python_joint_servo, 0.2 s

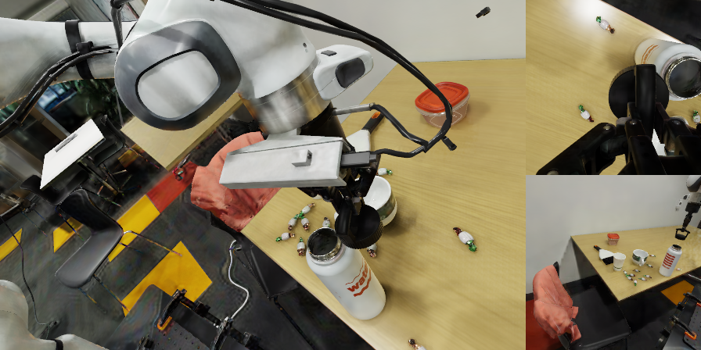R joints -14 10 -32 -114 5 122 -57, 413 -409 322, -2 0 -100, -12 99 0, 18. Camera 193 -622 647, 45 70 -55, 49 -71 -50
arm.servo_j([-0.252, 0.178, -0.550, -1.982, 0.084, 2.131, -0.997])
arm.gripper.move(0.018)

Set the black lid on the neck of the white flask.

arm.servo_j([-0.193, 0.039, -0.544, -2.157, 0.006, 2.196, -0.896])
arm.gripper.move(0.000)
